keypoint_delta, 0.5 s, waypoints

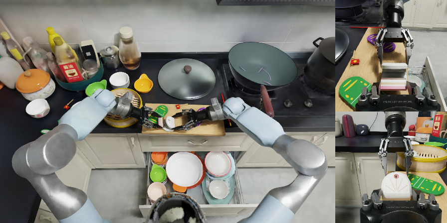R 26 841 527, -93 36 -5, -5 0 100, 66. L -34 834 527, 78 63 5, 6 0 -100, 55. Camera 891, 0 82 58, 100 0 0

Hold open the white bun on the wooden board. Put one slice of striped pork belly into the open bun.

R500500500498500541502500459 L531512501498500534503501463
